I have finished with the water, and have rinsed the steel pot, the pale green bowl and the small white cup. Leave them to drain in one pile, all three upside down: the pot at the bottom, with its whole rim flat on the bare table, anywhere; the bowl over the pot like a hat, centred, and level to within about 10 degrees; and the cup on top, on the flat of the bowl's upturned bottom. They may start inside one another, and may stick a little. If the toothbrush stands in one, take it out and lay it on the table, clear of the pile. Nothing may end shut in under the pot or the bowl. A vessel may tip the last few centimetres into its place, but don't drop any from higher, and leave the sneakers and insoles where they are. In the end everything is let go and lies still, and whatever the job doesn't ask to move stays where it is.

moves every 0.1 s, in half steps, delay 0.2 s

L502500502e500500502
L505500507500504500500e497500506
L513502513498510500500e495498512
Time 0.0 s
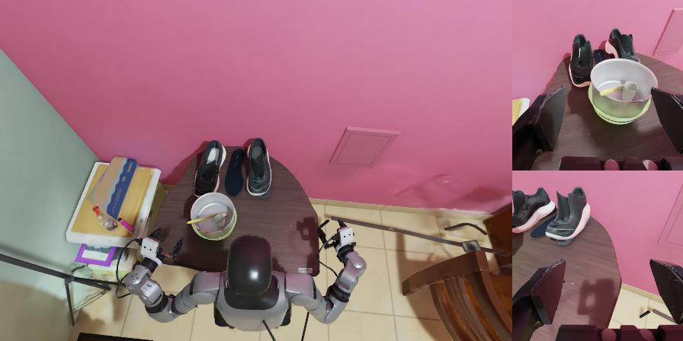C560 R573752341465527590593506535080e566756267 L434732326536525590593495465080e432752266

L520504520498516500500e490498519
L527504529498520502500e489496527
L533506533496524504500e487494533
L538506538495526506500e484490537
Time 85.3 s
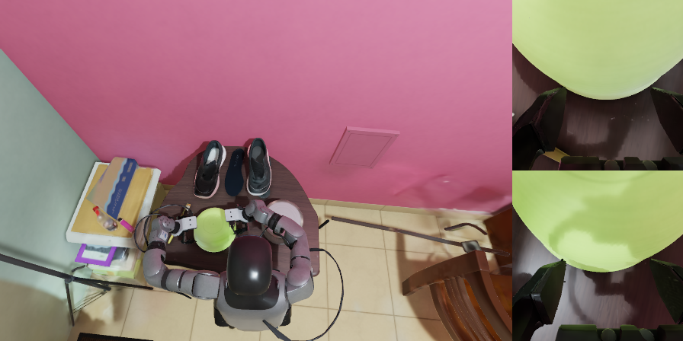C560 R481791351446583490481500598080e538739326 L442793344553584514520503402080e424737294

R483504492 L520502500
R483502492500498504500 L520502500
R479498488499496506500 L524500500503504494500
R475494487499494508500 L526498501503506490500
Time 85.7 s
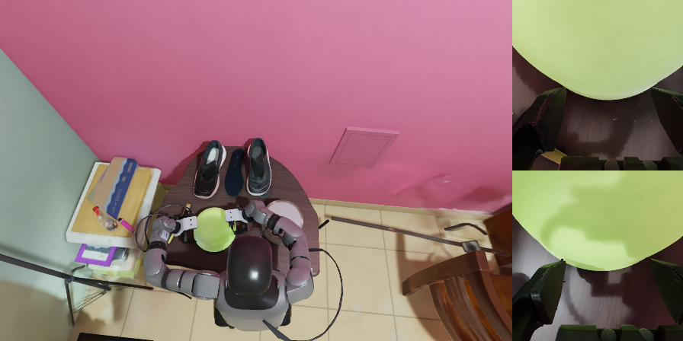C560 R481792352447584491482499598080e538740326 L442794344552584514521503402080e424737294

R471492485501494510500 L530498503503506490500
R468492483499492510500 L532498503503506488500
R466490482499492510500 L534498503505506488500
R464488480499492512500 L536496504505508486500
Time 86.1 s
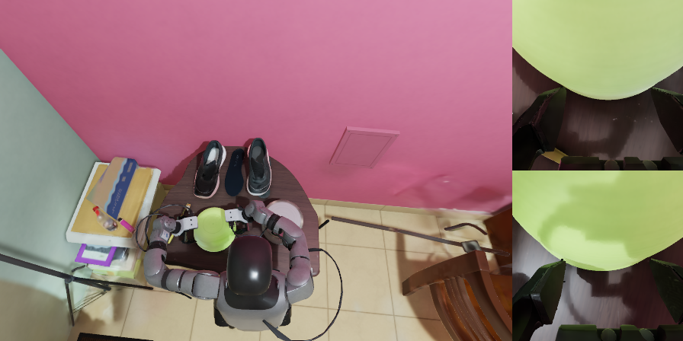C560 R481792352447584491482500598080e537740326 L442794344551585514521503402080e424737294

R464488480501492512500 L536496504505508486500
R460486478501492514500 L538496504505508486500
R458486476499490514500 L540494504506508484500
R456484475499490514500 L542494506506508484500
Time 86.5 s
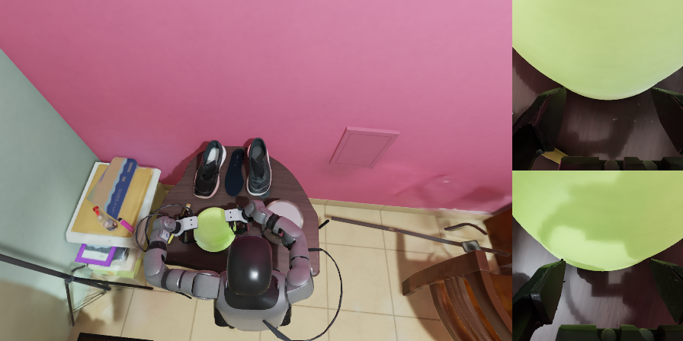C560 R481792352447584490482500598080e537740326 L442794344551585514521503402080e424737294

R452484473498490516500 L544494506506508484500
R450482473498488516500 L546494507506510482500
R449482471498488518500 L548492507508510483500
R445480468498488518500 L548490507508510483500
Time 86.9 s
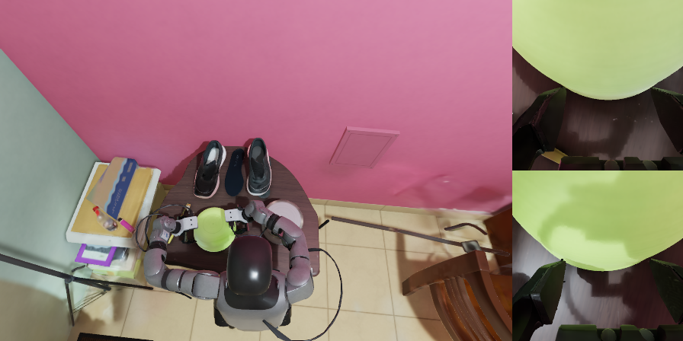C560 R481792352447584490482500598080e537740326 L442794344551585514521503402080e424737294

R443478468498486518500 L551490509508510483500
R443480468498486518500 L552490507508510483500
R445480466498486518500 L550490507508510483500
R445478468500488520500 L549490509508510483500
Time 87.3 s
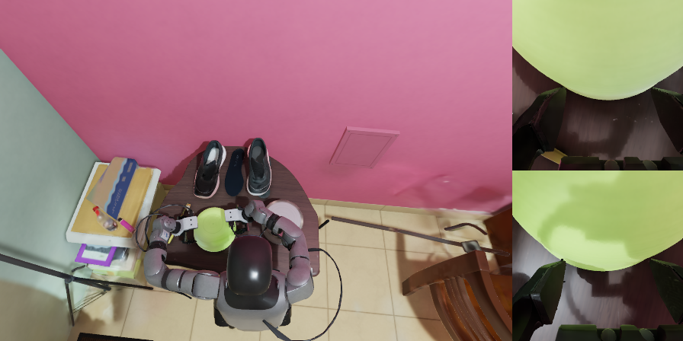C560 R481792352447584490482501598080e537740326 L442794344552585514521503402080e424737294

R445478468500488520500 L550490507508510481500
R445478468500488520500 L550490507508510483500
R445480468498486518500 L549490509508510483500
R445480468498486518500 L550490507508510483500
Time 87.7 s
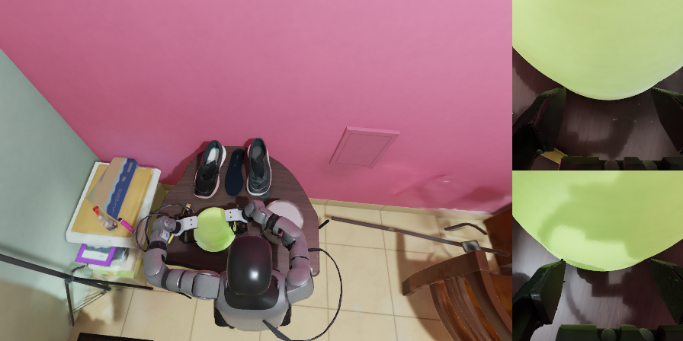C560 R481792352447584490482500598080e537740325 L442794344551585514521503402080e424737294

R445480468498486518500 L550490507508510483500
R445478468500488518500 L549490509508510483500
R445478468500488518500 L550490507508510481500
R459454472500488518500 L557464508506510482500
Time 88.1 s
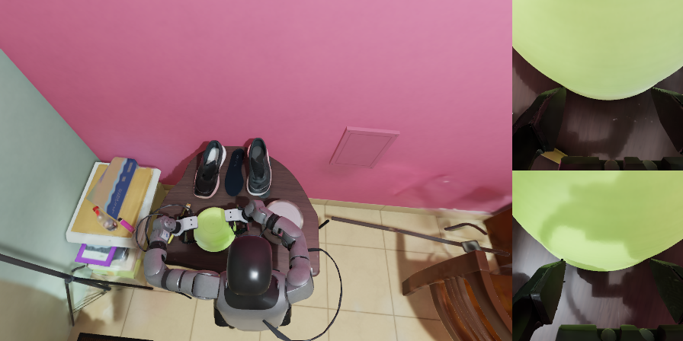C560 R481792352447584489481501598080e537740326 L442794344551585514521503402080e424737294

R472428475500486516500 L566436507506510482500
R494404477498488516500 L586412507504514482500
R510392483499492514500 L596402510504514482500
R534392485499494514500 L616404510502520484500
